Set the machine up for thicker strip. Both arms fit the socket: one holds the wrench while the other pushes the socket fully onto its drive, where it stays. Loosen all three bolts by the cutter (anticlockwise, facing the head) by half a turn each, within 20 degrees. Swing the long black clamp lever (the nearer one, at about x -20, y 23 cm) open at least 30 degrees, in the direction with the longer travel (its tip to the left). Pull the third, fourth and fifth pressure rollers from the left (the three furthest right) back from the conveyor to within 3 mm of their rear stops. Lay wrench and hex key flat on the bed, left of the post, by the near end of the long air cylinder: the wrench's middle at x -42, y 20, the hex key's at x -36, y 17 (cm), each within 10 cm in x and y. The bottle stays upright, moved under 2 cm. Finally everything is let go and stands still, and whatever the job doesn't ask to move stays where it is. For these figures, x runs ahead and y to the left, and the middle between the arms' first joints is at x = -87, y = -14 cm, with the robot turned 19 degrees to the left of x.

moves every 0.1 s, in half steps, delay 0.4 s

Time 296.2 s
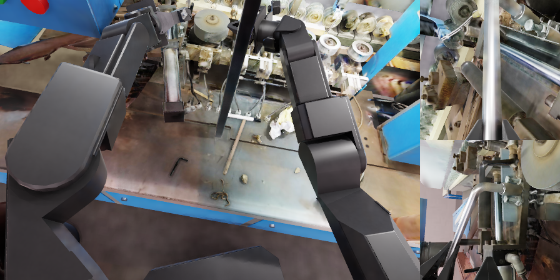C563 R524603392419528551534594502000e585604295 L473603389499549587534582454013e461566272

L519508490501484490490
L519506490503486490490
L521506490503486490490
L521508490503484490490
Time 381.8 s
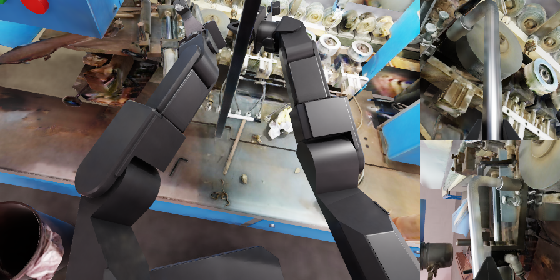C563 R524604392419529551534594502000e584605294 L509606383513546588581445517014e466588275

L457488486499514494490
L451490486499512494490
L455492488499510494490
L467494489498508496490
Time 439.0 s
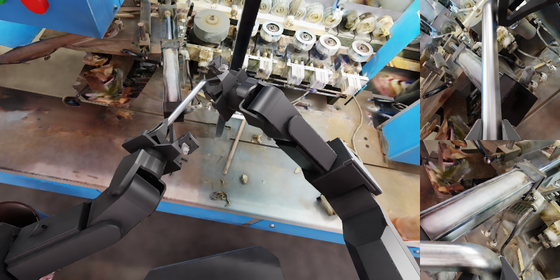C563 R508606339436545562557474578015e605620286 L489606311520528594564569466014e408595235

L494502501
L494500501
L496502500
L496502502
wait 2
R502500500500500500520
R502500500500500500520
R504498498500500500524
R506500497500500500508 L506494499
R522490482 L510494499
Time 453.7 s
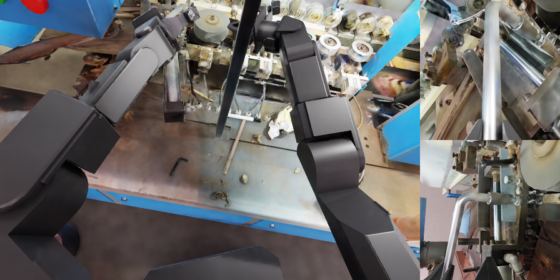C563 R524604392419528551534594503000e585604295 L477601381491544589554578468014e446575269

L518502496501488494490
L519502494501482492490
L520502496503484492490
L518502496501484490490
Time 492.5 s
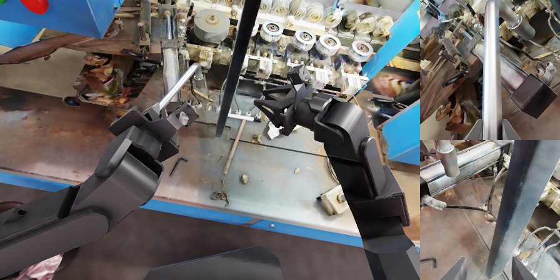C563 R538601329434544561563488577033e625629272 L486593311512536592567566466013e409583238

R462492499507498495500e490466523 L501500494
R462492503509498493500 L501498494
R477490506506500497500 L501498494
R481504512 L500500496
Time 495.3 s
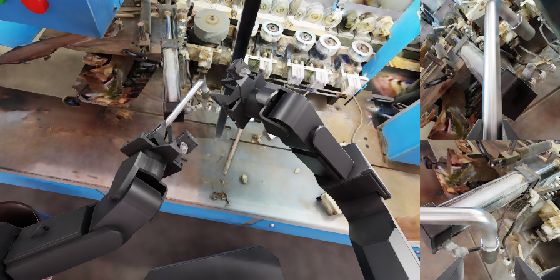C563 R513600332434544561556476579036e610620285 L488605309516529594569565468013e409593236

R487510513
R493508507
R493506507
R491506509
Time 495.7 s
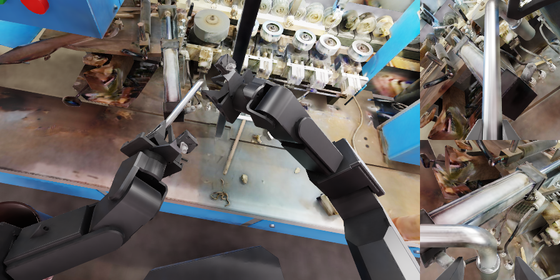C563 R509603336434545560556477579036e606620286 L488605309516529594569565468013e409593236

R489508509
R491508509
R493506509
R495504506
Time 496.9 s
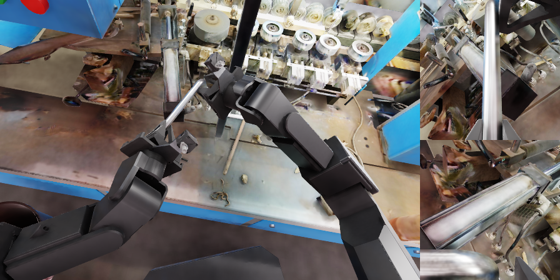C563 R505605340434546560556477579029e602620287 L488605310516529594569565468013e409593236

R500496500500500500486
hold
R500496500
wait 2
L500502500500502500522
L500502500500502500522
L500504500498500500520
R502496500 L498504498
R502496500
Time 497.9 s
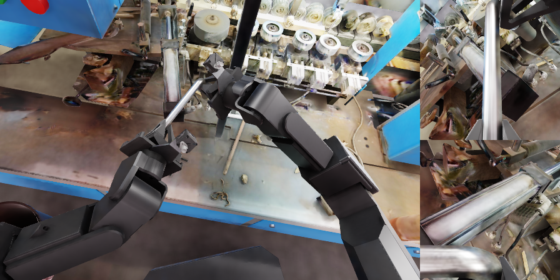C563 R505606340435546560556476579014e602620287 L488604310517529594569565468014e409593236

R502496500
hold
R502496500 L498502500498500500507
L498502500498500500507
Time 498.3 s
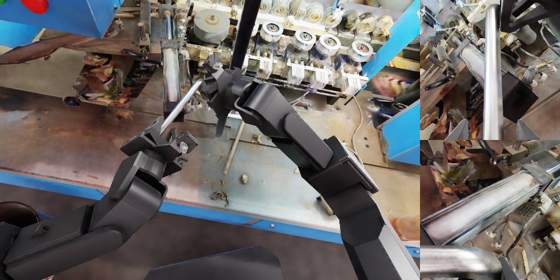C563 R505606339435547560556476580014e602620287 L488604310517528594569565468034e409593236

L498500502493500493505
L498500502487500485500
L495494506484498480500
L493496505480498476500
L491494509482500476500
L487496511482500474500
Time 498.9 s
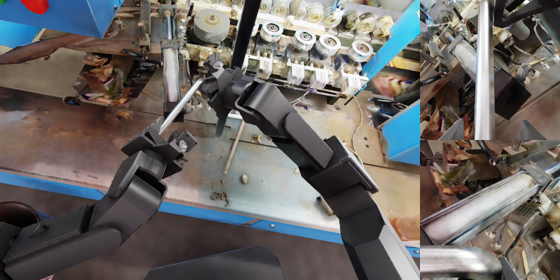C563 R505606340435546560556476579014e602620287 L489606309519533593571561464041e409593236

L485498511480502474500
L487500509480504474500
L485502509480502474500
L485502509480502474500
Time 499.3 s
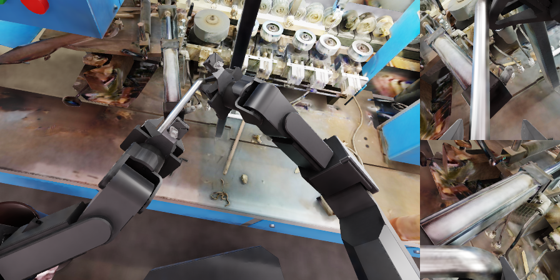C563 R505606340435546560556476579014e602620287 L490605309527542587579542455041e408593235

L487502509482504474500
L487502511480504472500e495528484
L485504511480504472500e497530484
L487504511480504472500
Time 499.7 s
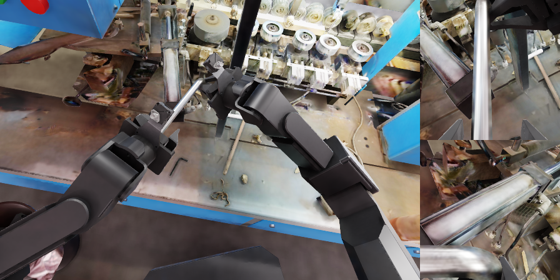C563 R505606340435546560556476579014e602620287 L490605309541548578582520446041e406594231

L489504511480504472500
L487502511480504472500
L485504511480504474500
L485506511480502474500
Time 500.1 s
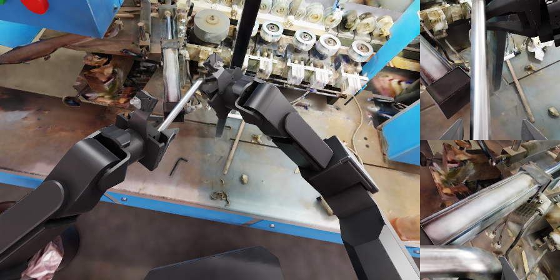C563 R505606340435546560556476579014e602620287 L490604309555549568579496439041e405598228

L487506511480502474500
L491508509482502474500
L493506509484502474500
L497506508486502475500
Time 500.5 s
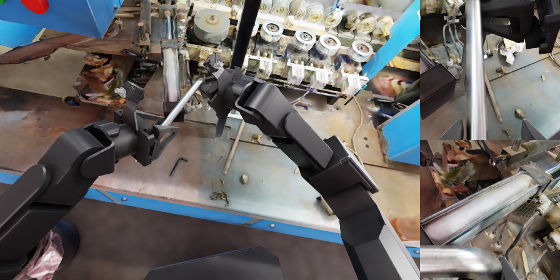C563 R505606340435546560556476579014e602620287 L490604308568545557572473436041e405601227

L499506508488502477500e510536499
L503506506488502477500e512538501
L507504507490502473500
L508506505490502475500
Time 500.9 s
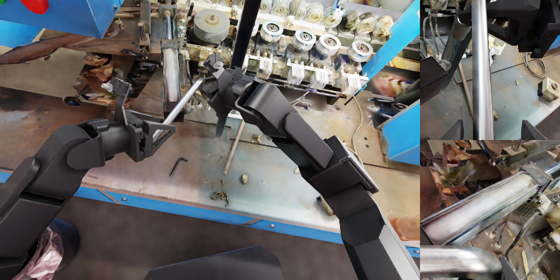C563 R505606340435546560556476579014e602620287 L489604308577539550564454438041e405604225

L503508506490500477500
L505506507490500477500
L506504505493502483500
L505504507497500494500
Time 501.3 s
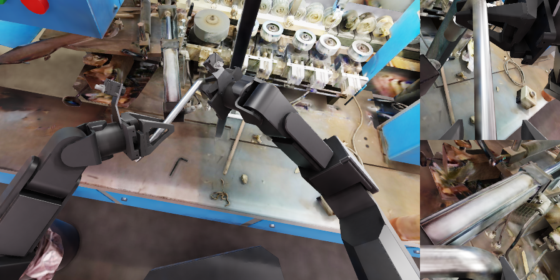C563 R505606340435546560556476579014e602620287 L489604308583530546554440441041e406610224

L505502507
L506500503
L508500503
L508500503
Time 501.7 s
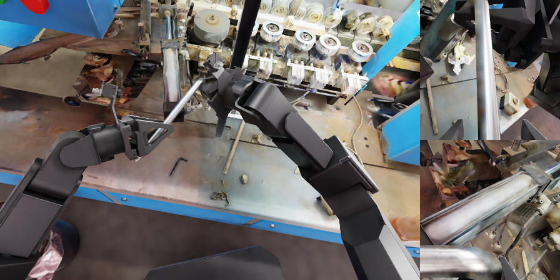C563 R505606340435546560556476579014e602620287 L489605308587522545547432444041e406613224

L506500503
hold
hold
hold
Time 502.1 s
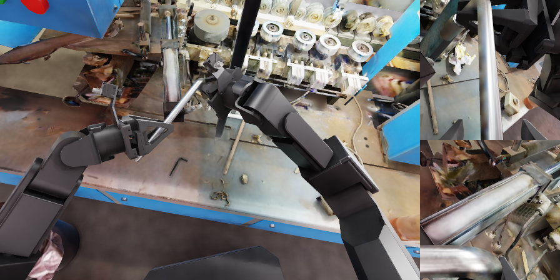C563 R505606340435546560556476579014e602620287 L490605309586522545547432444041e407613224

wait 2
L496498504492502503493
L489494507483504507493
L489490511485504507483
L491482511491504507488
L498496504493502505471e505500510
L500498502500500502479e505506507
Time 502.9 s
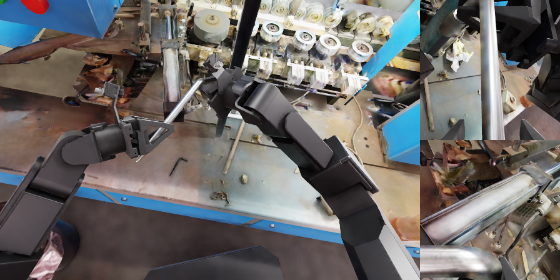C563 R505606340435546560556476579014e602620287 L489606309587525543546428448036e407613225

L502496500502500500486
L500500500502500502486
L500500500502500502486
hold
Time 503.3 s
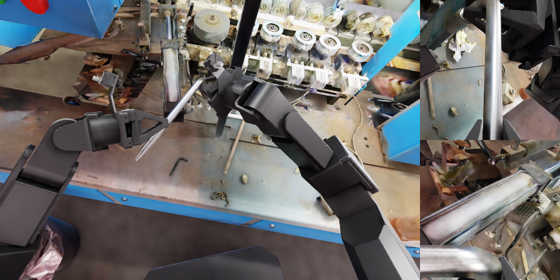C563 R505606340435547560556476579014e602620287 L488604310587530539547426452014e407610227

hold
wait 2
R498500498500498500520
R498500498500498500520
R502498496500500500524
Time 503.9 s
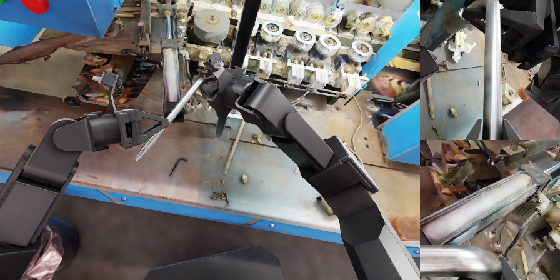C563 R505606340435546560556476579014e602620287 L488604310587530539547426451014e408611227

R505500494498500500509 L502494498
R516490479 L502496498
R525482470
R529482468
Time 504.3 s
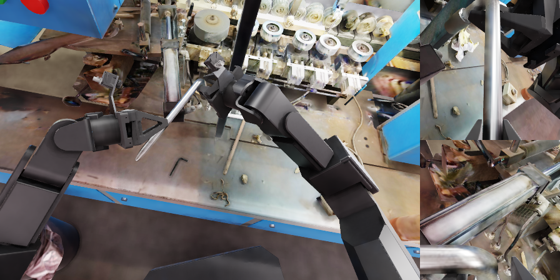C563 R505606340435546560556476579033e603620287 L488605311586531540548427452014e408611227

R526490476
R520500480 L500494500
R518504484 L500494500
R517508487 L500496500
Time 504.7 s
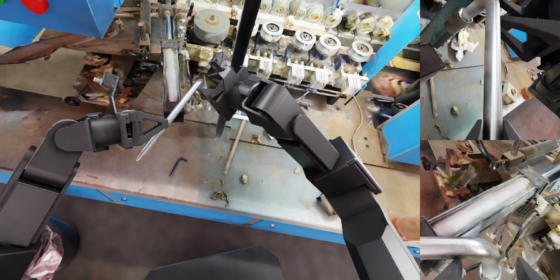C563 R508601337434545560556477579039e604619287 L488605311587531539548427452014e408611227

R515510489 L500496500
R513512489 L500496500
R513512489 L500496500
R513512489 L500496500
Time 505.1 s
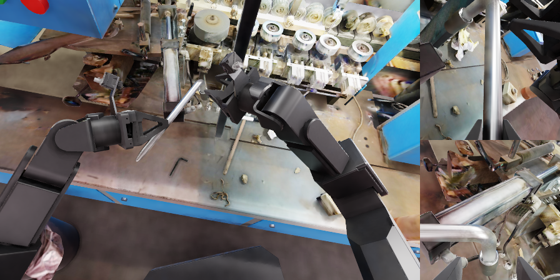C563 R511598333433544560556476579039e607619286 L488605311587531539548427452014e408611227

R511516493 L500496500
R506520497 L500496500
R504522498
R504522498
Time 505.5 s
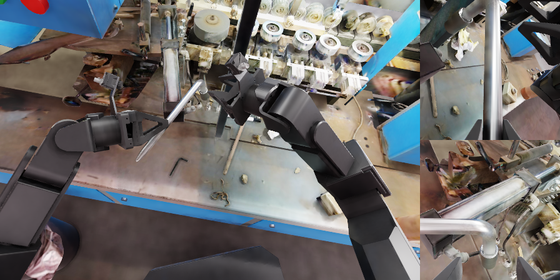C563 R513596331433544560556476579039e609618286 L488605310587531539548427452014e408611227

R504522498 L500496500
R504516500
R500508500
R500504500
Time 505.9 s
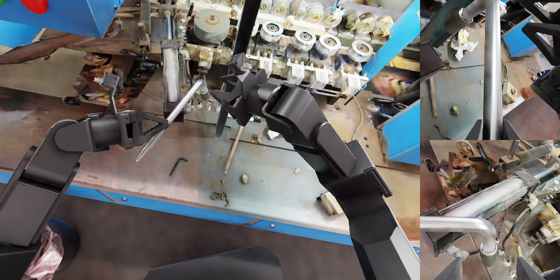C563 R514596331433544560556476579039e610619286 L488605310587531539548426452014e408611227

hold
hold
hold
R530506501493504505492
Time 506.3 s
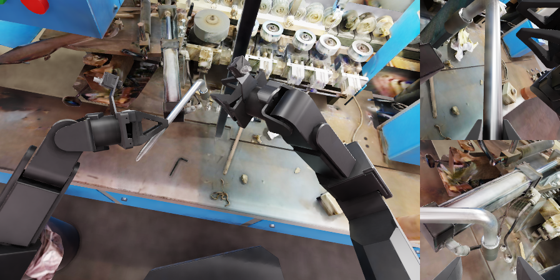C563 R514598331434545560556477580039e611620284 L488605311587531539548427452014e408611227

R560510503487506513492
R576510507489510515500
R578506507489510515493 L506488499496490502490
R568502498488506517492 L512476497493482505490e503498506
R570502502488510517495 L519466486497484508490e505498510
R574506503486510517492 L526462484499484506490
R572504500488508517492 L525466486497482508490
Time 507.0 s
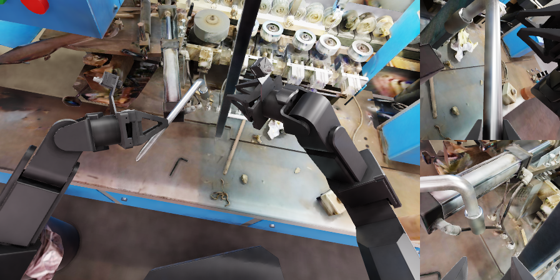C563 R525601331433546558560489579029e618623280 L488605311586531541549426454014e408611227

R574504505489510515500 L521466488497482508490
R574504507486510517494 L525466490495482508490
R572502508486510519494 L529470491493482507490e526488547
R563504510489510513500 L527474492497486508490e528494545
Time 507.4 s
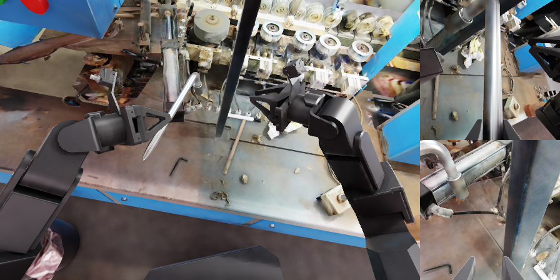C563 R538603331430544556564505576017e628627272 L489600311577537552558425468014e408610229

R556504523484512517500e510516477 L528470504499482506490
R553502535480512522500e499518486 L519468516495474508490
R545504558476514526500 L519466536497474508490
R528506571472514526500 L524478544499478506490
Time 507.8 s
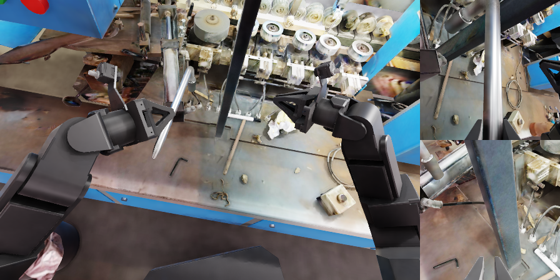C563 R552605331428542556567520572007e635630264 L492594310566544560565426482014e411605236

R503498577472512526492 L516498564498478504490
R491480581478512526492 L503510581496476502490
R490472565486508519500 L496512570494480501490
R484480565484508519500 L496512570496482502490
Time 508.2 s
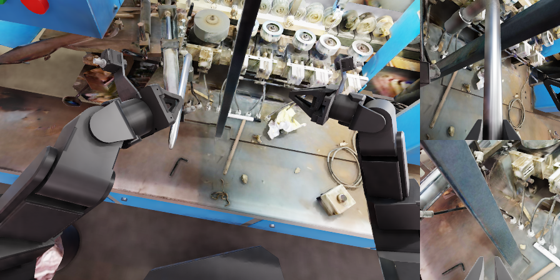C563 R561605337427539556568538563007e636632262 L496587314554548569570428496014e418600247

R481482573480510520500 L495510578498480504490
R476480568484506519500 L498510572498482504490
R474480568484506519500 L498514572498488504490
R475486574478508520500 L493514576497492506490
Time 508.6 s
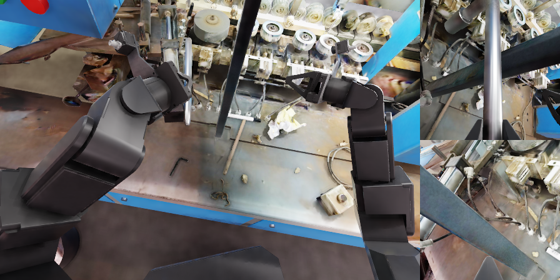C563 R560605349425538554565556551000e629632268 L498587325545549575570429505014e426598255

R472484566482506518500 L488516569497490506490
R464484561484506517500 L484518569497496510490
R460490565480508518500 L485520573497504512490
R459490557482506516500 L480516566497502512490
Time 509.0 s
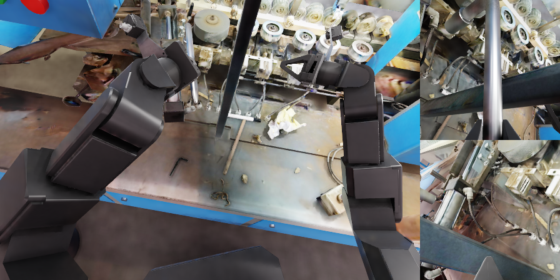C563 R557603361423535554560570540000e621629275 L500587338539549578570429509014e432595260

R449488552485504515500 L472520566497504512490e515482511
R447490553485504515500 L474524568499510514490e517480512
R445492549485504515500 L478524566497508512490
R438492545485504515500e431466530 L474524564495510514490
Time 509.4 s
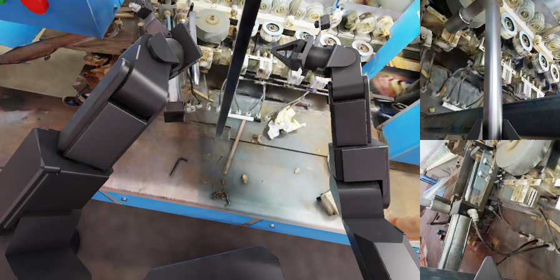C563 R551603372422533553553580528000e612625282 L500588349540550577573432507014e435590263

R436496544485504515500 L472520566497512514490
R434496544485504513500 L468522567497508514490
R434494542485502513500 L466528563495504512490
R440494543485504513500 L467532555495504512490
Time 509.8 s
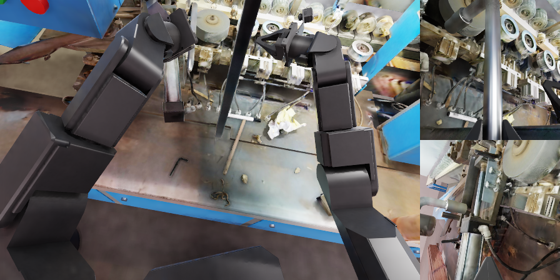C563 R542603380420531552546587518000e602619287 L499589360546553572577437497014e439586265

R444496539485504511500 L470530547497502512490
R455496526489502507500 L473524536497498510490
R475494512493500505500 L475528528495496506490
R491492505 L478532526497496506490
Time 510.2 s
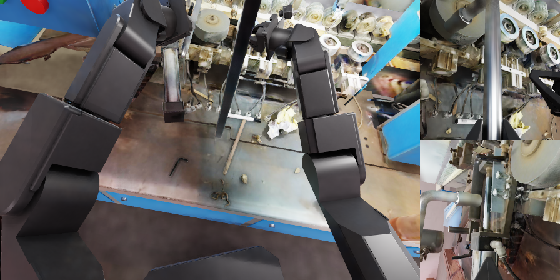C563 R531604388419529552539592509000e591613292 L498591370551555566580441488014e445580268

R496488504 L484534523497496506490
R494486503 L485526515497496506490
R494482503 L483524513497496506490
R494482501 L483524513497496506490
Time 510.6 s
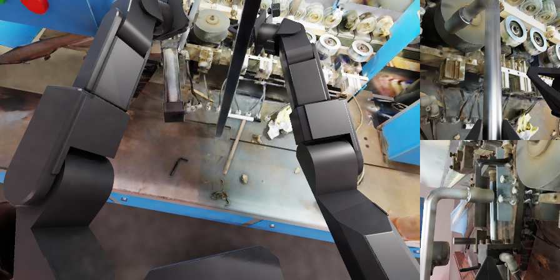C563 R525605392419529551535594503000e585606294 L496594376551556565581443486014e451578271

R492482501 L487526513497496506490
R492490499 L489524511499498506490
R494496499 L487524511499498506490
L487526511497496506490
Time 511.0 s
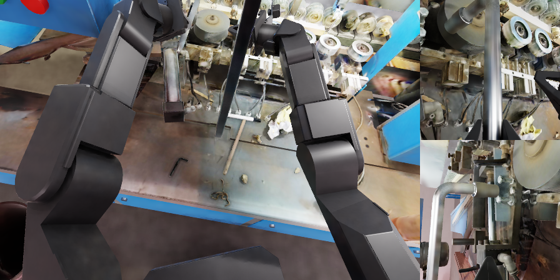C563 R525606392419529551535594502000e585606294 L496597379551557564581443486014e454578272

L485524509497496508490
L486518505497496508490
L486512503497498506490
L488510501
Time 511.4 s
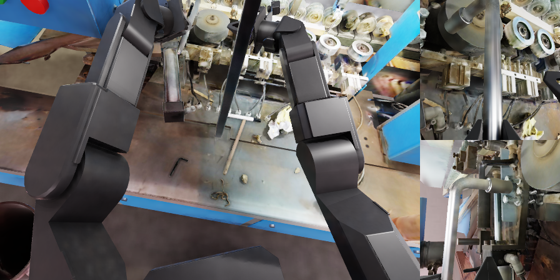C563 R524604392419528551534594503000e584605294 L496599380552556565581443486014e456578273

L490508501499498506490e500506500
L490508501499496506490
L498504500
L502506498
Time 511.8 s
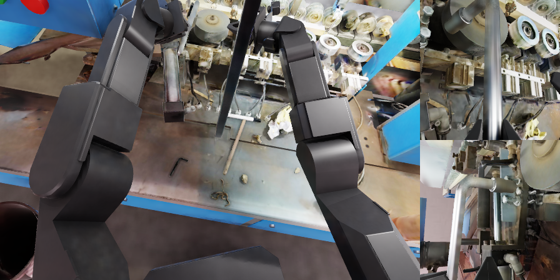C563 R524604392419528551534594503000e584605294 L496601381551557564581443486014e458578273

L500506498
L500504498
L498502500
hold
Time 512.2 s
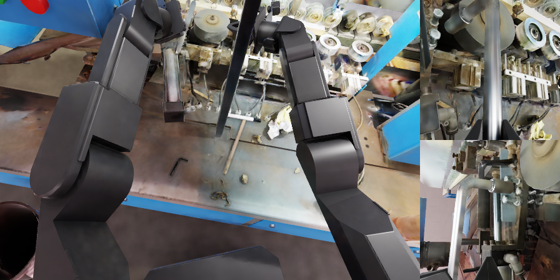C563 R524604392419528551534594503000e584605294 L494601381548559565583445488014e458578273

L496498502
L494500501
hold
L496500502
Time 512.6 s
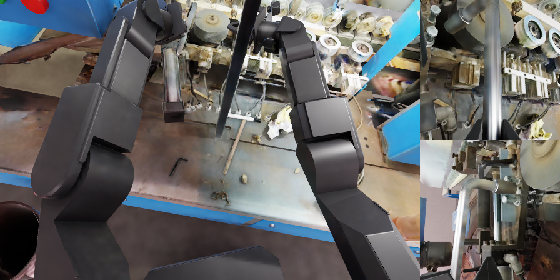C563 R524604392419528551534594503000e584605294 L495602381549559565583445488014e458579273

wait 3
L494492501502500498490
L488484503506500497490
L483486507507500495490
L477490508505500494490
L471500511502496496490
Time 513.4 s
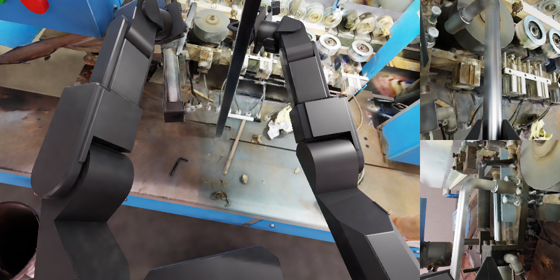C563 R524604392419528551534594503000e584605294 L495602381549559565583445488014e458579273

L477502512502496496490
L491498507
L500500500500500500490
L500500500500500500490
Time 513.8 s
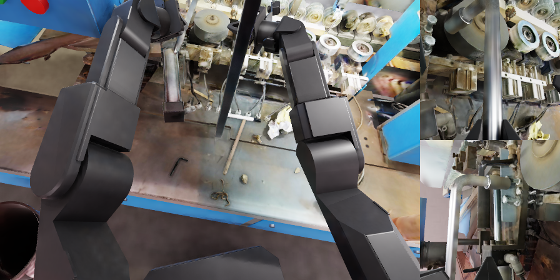C563 R524604392419528551534594503000e584605294 L493600382551555566582444484014e457579273

L504498498
hold
hold
hold
